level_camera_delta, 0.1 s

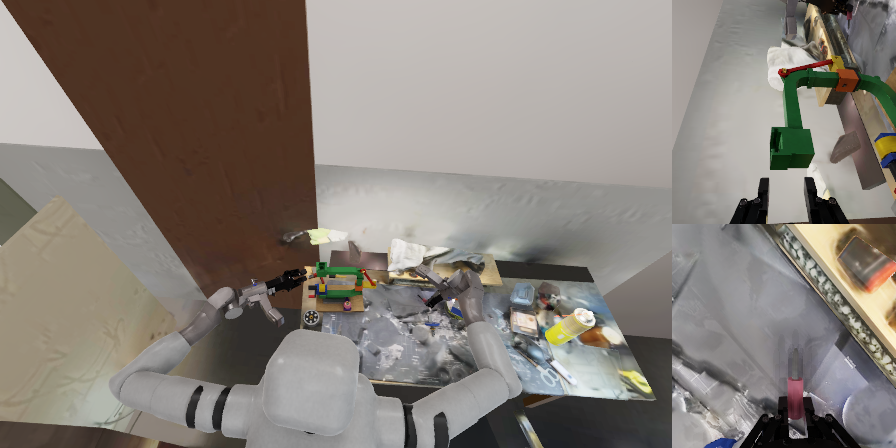R 419 1163 570, -18 97 18, 70 0 71, 13. L -99 942 563, 89 10 45, -4 99 -13, 31. Camera 1193, 2 76 65, 100 -2 0

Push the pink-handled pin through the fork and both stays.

R501476502501500500488 L500500500500500500500
